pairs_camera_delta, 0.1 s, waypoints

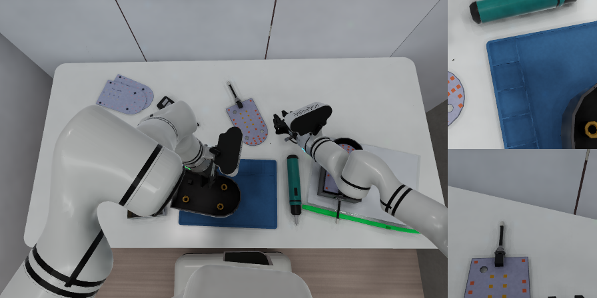R 164 -94 836, -28 -45 85, 91 -40 9, 20. L -25 70 778, 22 31 93, -19 94 -27, 3. Camera 852, -3 -28 -96

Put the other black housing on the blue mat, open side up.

R: position x=+0 y=+0 z=+0 rotation rx=-0.9 ry=+0.3 rz=+0.3 grip=+1 | L: position x=+41 y=+3 z=+11 rotation rx=-0.4 ry=-1.0 rz=-6.7 grip=-3
